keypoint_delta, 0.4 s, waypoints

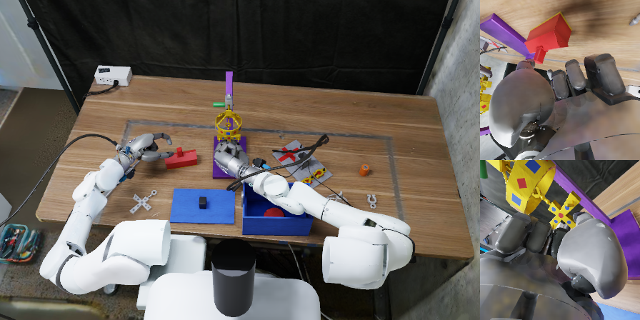R -25 1140 912, 0 19 98, 100 2 0, 12, tips 13 -148 235, 17 -171 238, 17 -136 140, 37 -141 133, 51 -143 120. L -235 1192 919, 74 64 20, -24 -4 97, 34, tips -38 142 238, -36 184 239, -8 145 143, 13 145 141, 30 153 122. Camera 1292, 1 81 59, 100 -1 0

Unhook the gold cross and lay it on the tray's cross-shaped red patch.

R501488491513510498488509498i500500500 L500500500499500505501500496t500500500i500500500r500500500
